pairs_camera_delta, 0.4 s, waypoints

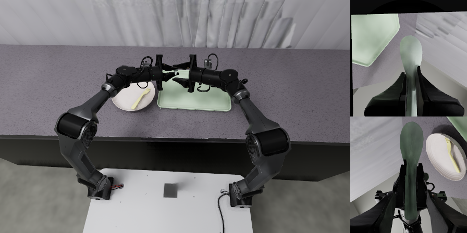R 7 -178 773, -84 -25 48, -2 91 42, 46. L -1 -194 808, 86 -20 47, 2 -90 -43, 18. Camera 800, -1 -51 -86

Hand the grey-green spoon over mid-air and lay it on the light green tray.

R: position x=-1 y=-1 z=+1 rotation rx=+0.0 ry=+0.3 rz=+0.4 grip=-46 | L: position x=+0 y=+0 z=+0 rotation rx=+0.0 ry=-0.1 rz=+0.0 grip=-18
